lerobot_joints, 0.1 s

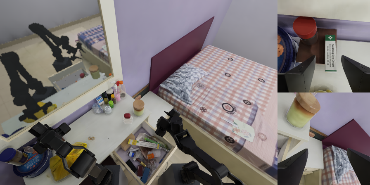R joints 22 60 22 14 4 -45, 318 -115 143, 87 28 -41, 49 -57 66, 64. L joints 60 88 55 -20 6 8, 215 561 106, 40 46 -79, 76 -65 0, 42. Camera -97 46 885, 64 -1 -77, -2 -100 0
{"right_j1.pos": 21.8, "right_j2.pos": 59.9, "right_j3.pos": 22.2, "right_j4.pos": 13.8, "right_j5.pos": 4.0, "right_j6.pos": -44.8, "right_grip.pos": 74, "left_j1.pos": 59.6, "left_j2.pos": 88.1, "left_j3.pos": 55.3, "left_j4.pos": -20.0, "left_j5.pos": 6.3, "left_j6.pos": 8.1, "left_grip.pos": 49}

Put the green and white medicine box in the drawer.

{"right_j1.pos": 21.8, "right_j2.pos": 59.9, "right_j3.pos": 22.2, "right_j4.pos": 13.8, "right_j5.pos": 4.0, "right_j6.pos": -44.8, "right_grip.pos": 75, "left_j1.pos": 58.3, "left_j2.pos": 90.1, "left_j3.pos": 55.2, "left_j4.pos": -18.2, "left_j5.pos": 5.5, "left_j6.pos": 7.5, "left_grip.pos": 49}
